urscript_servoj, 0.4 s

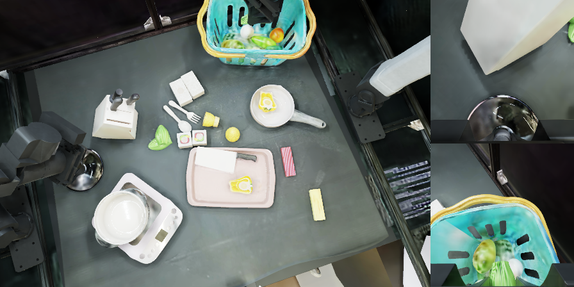R joints -55 84 60 -28 -16 -20, 285 -250 126, 36 53 -77, 83 -56 0, 33. L joints 24 61 27 -32 -5 -11, 90 293 32, 25 -32 -91, -78 -62 0, 22. Camera -116 -4 723, 21 -8 -97, -34 -94 0
servoj([-0.9612, 1.4637, 1.0386, -0.4971, -0.2793, -0.3429]) # right
rq_move(143) # right
servoj([0.4105, 1.0715, 0.4794, -0.5636, -0.0814, -0.1867]) # left
rq_move(180) # left

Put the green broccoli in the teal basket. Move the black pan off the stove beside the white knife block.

servoj([-0.9600, 1.4903, 0.9016, -0.3494, -0.2892, -0.3691]) # right
rq_move(179) # right
servoj([0.4140, 1.0884, 0.4802, -0.5577, -0.0786, -0.1826]) # left
rq_move(219) # left
